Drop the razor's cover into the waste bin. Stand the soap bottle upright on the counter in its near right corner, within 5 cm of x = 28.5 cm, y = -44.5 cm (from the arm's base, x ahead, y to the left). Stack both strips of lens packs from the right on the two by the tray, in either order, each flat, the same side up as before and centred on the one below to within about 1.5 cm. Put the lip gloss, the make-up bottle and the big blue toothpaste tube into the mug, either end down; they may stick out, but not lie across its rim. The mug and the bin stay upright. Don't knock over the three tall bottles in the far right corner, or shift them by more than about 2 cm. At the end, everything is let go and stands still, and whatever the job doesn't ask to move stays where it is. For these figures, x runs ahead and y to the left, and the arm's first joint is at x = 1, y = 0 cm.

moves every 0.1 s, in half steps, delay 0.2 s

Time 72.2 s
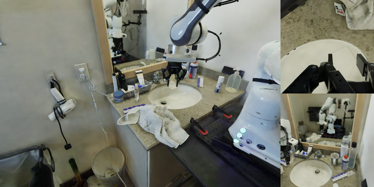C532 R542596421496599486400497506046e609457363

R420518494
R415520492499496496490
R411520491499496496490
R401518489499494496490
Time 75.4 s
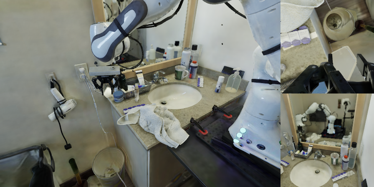C532 R450601411496600500402496482046e553485368

R437576484496496490490
R456568483496496490490
R464564484496496490490
R470560484496498490490
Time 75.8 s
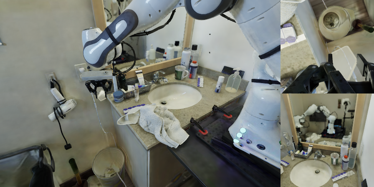C532 R441605411496600501402496480046e547494368

R475556484495498491490
R480556483495498491490
R483556483495498491490
R486554481495498491490
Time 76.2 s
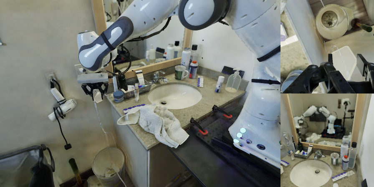C532 R436608411496600502402497479046e543499369

R487554482495498491490
R488554481494498490490
R494552481494500490490
R498550483494500490490
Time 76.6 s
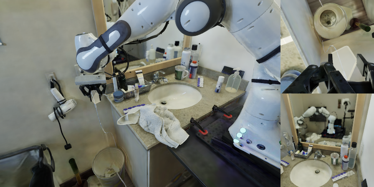C532 R433610411496600502402496479046e541503369

R502548482495500491490
R505546482495500491490
R508544482494500490490
R508544482494498490490
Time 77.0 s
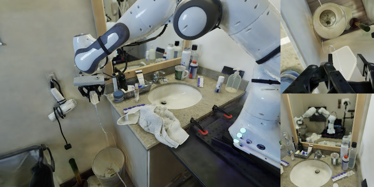C532 R431611411496600503402497479046e540505369

R508544482494498490490
R509544484495498491490
R511544482495500491490
R511544482495500491490
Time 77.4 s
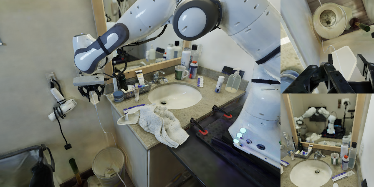C532 R431610411496600503402497479046e540506369

R511544482493500493490
R511544482493498493490
R511544482493498493490
R511544482493498493490
R511544482493498493490
R511544482493498493490
R509540484493500493490
R505528490495500494490
R500512497
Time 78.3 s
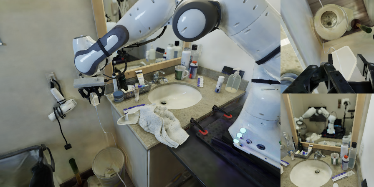C532 R432613409498600502402499478046e540507369

hold
R497496500
R499496499
hold
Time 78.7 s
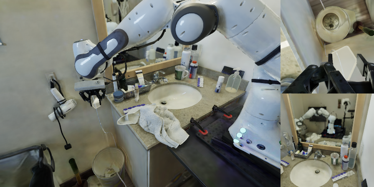C532 R433616409500600501402500478046e539509370

hold
hold
R500500497499500499525
R499500499499500499525
R497500500499500499525
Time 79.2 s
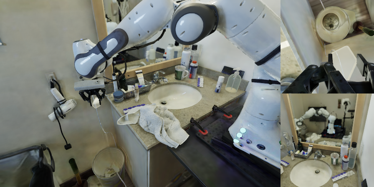C532 R433616409500600500402500478046e539509370

R497500500500500500516
R497500500500500500507
hold
hold
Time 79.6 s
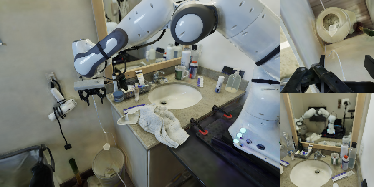C532 R432616409500600500402500478071e539509370

hold
hold
hold
hold
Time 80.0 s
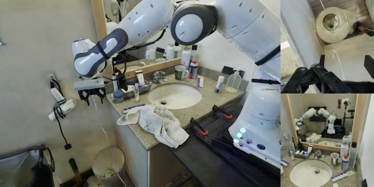C532 R432616408500600500402500478070e539509370

hold
hold
hold
hold
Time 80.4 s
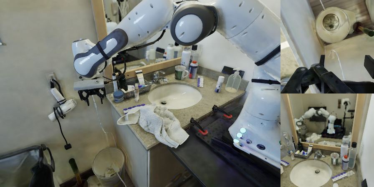C532 R432616408500600500402500478070e539509370

hold
R521492511501500501480
R540484521504498502480
R563472532507498502483
R584460537510496505493
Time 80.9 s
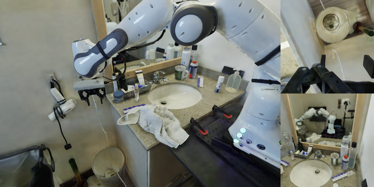C532 R433616409500600500402501478063e539509370

R594452537510494505500
R606448534510494505500
R612446532510492505500
R616448531511492503500
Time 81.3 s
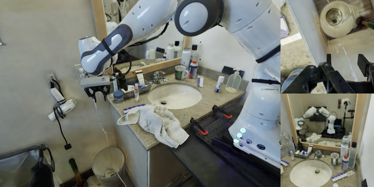C532 R440613416500600504402501478050e542502371

R597458518508492503500
R597458518508494503500
R597458521508492506500
R605456527511492506500
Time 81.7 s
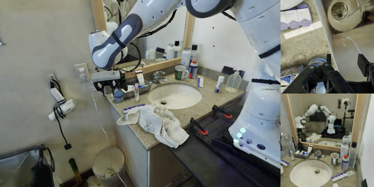C532 R451607422499600509403501477050e549491370

R590462519508494506500
R591460518508494506500
R594458518508492506500
R602454524511492506500
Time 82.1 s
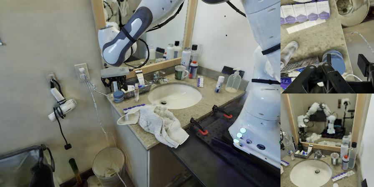C532 R461603427498599513403502476050e555483369

R587460516508492506500
R590458516508492506500
R587460513507492507500
R586462515507492507500
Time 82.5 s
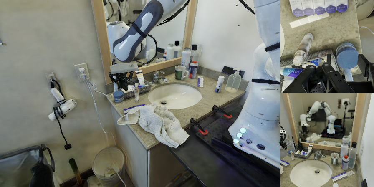C532 R471599433497598518403502474050e562477369

R580464512507494507500
R562472501505494506500
R554476497503494506500
R547480496503494506500
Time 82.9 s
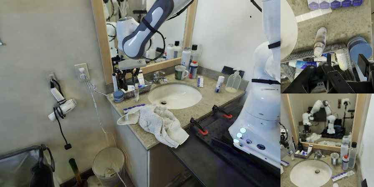C532 R480594437496598521404502473050e568472368

R544482498503494506500
R543482500503494506500
R540482499503494506500
R538484498503494506500
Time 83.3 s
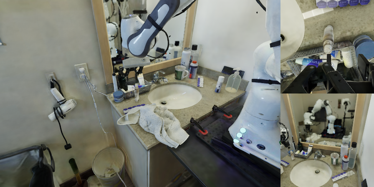C532 R485592439496597523404502473050e572469368

R536484498503494506500
R534484496503494506500
R530486495503494506500
R527488492503494506500
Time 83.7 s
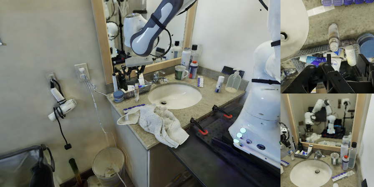C532 R488591440496597524404503472050e574468367

R523490490501494507500
R520492490500496506500
R519492488500496506500
R518492490500496506500
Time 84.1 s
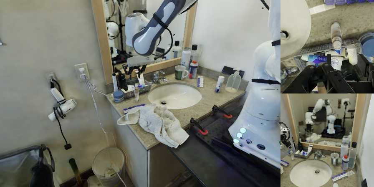C532 R489590441495597525404503472050e575467367

R518492490500496506500
R518492490500496506500
R518492490500496506500
R518492490500496506500
R518494490
R515496490
R509500489
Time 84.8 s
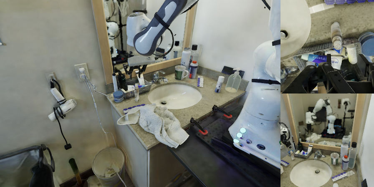C532 R490590441494597525404501471050e577467367

R503502492
R500504494
R499504496
R500504497
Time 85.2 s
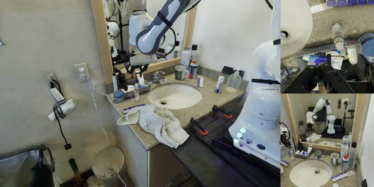C532 R491589440492597524405500470050e579466367

R499504499
hold
hold
hold
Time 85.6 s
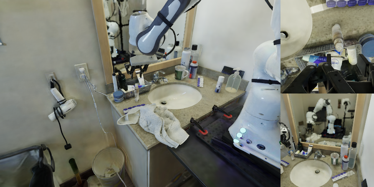C532 R491589439492597524405500470050e579466367

R498524504
R497544511
R495560515
R492566518
R490564519
R489552518
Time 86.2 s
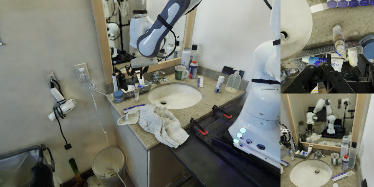C532 R492593440492597525405500469050e577466367

R488542516
R485534516
R484530515
R484530515
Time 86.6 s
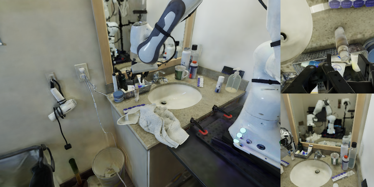C532 R492599441493597525405501469050e573469368

R481532514
R481534514
R482530513
R482524513
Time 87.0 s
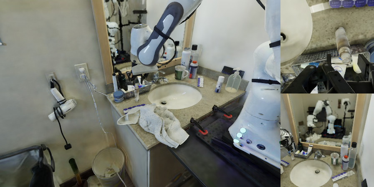C532 R492602442493596525405501469050e571470369

R482518510
R484514509
R484512509
R484514509
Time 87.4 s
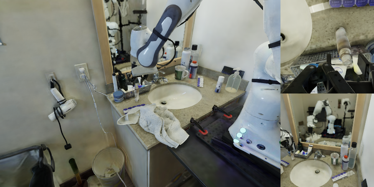C532 R492603442493596525405501469050e570471369

R485514508
R485514508
R485514508
R485514508
R485514508
R487512506
R490510506
R494506503
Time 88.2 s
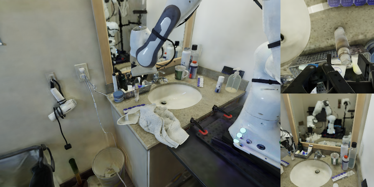C532 R491604443492597525405500470050e569472370

R496502501
hold
hold
hold
